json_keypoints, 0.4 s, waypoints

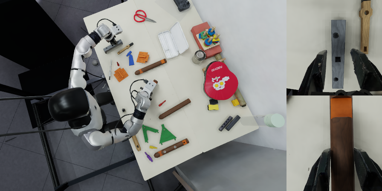R 355 26 48, 41 29 -86, 56 -83 -1, 30. L 268 422 66, 26 5 -96, 17 -98 0, 36. Camera 240 -160 1040, 7 17 -98, 93 -37 0
{"right": {"points": [305.8, -8.8, 151.6, 341.1, 46.9, 48.3, 369.1, 5.7, 47.6]}, "left": {"points": [235.8, 416.6, 182.0, 272.4, 394.8, 66.4, 262.7, 449.7, 66.4]}}

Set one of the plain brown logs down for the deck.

{"right": {"points": [306.0, -10.1, 139.7, 345.2, 40.1, 36.3, 365.8, 9.6, 35.8]}, "left": {"points": [235.8, 416.7, 181.9, 272.4, 394.5, 66.3, 262.5, 450.3, 66.3]}}
